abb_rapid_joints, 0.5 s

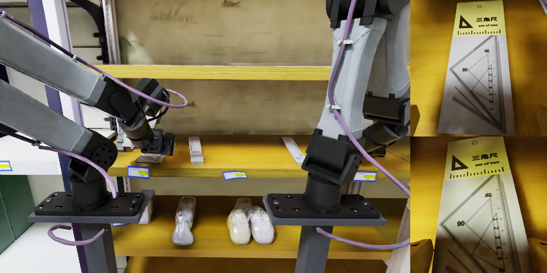R joints -57 91 29 2 -43 -41, 255 -413 23, 78 6 -62, 0 -99 -10, 74. L joints -40 43 9 -16 -31 -26, 211 161 43, 76 3 -65, -2 -100 -7, 93. Camera -414 -8 282, 95 2 -31, 2 -100 0
T_ROB_R: MoveAbsJ [-56.9,90.7,29.2,2.3,-43.0,-41.3], vmax, fine, tool0;
T_ROB_R: g_MoveTo 73.6;
T_ROB_L: MoveAbsJ [-40.2,43.0,9.5,-16.0,-30.6,-25.6], vmax, fine, tool0;
T_ROB_L: g_MoveTo 93.0;

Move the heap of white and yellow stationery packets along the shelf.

T_ROB_R: MoveAbsJ [-56.9,90.7,29.2,2.4,-43.1,-41.3], vmax, fine, tool0;
T_ROB_R: g_MoveTo 69.7;
T_ROB_L: MoveAbsJ [-39.1,43.5,8.3,-11.5,-32.4,-24.5], vmax, fine, tool0;
